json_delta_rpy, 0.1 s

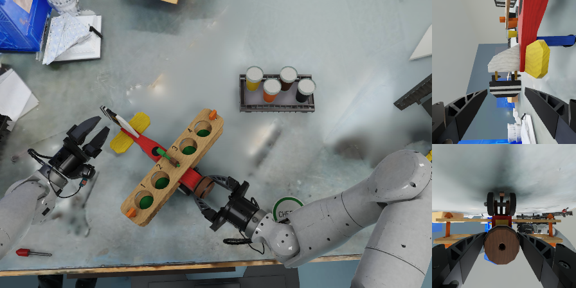R 332 26 112, 62 74 -26, -77 64 0, 58. L 510 298 143, 77 -64 0, 0 1 -100, 82. Camera 120 6 1026, 34 -2 -94, -5 -100 0

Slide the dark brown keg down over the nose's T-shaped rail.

{"right": {"position": {"x": 0.0, "y": -0.1, "z": -2.2}, "grip": 0.19}, "left": {"grip": 0.92}}
